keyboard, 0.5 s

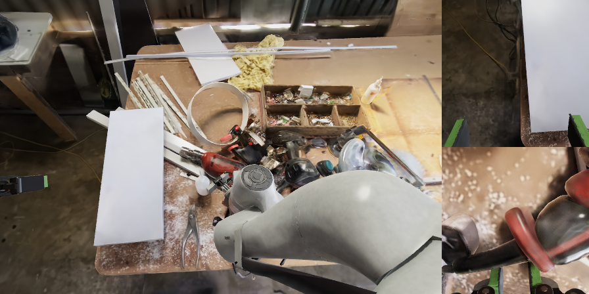R 50 867 209, -9 100 -2, 70 7 71, 26. L -410 506 196, -2 89 46, 100 -1 7, 88. Camera 886, 0 88 48, 100 0 0

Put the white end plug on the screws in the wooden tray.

-
